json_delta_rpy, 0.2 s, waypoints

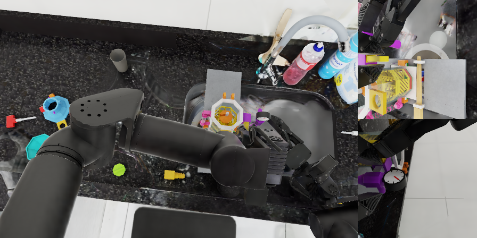R 421 -167 124, 71 70 -1, 70 -71 0, 47. L 386 -123 138, 50 0 -87, 0 100 0, 16. Camera 160 48 884, 31 4 -95, 12 -99 0

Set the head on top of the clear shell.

{"right": {"grip": 0.47}}
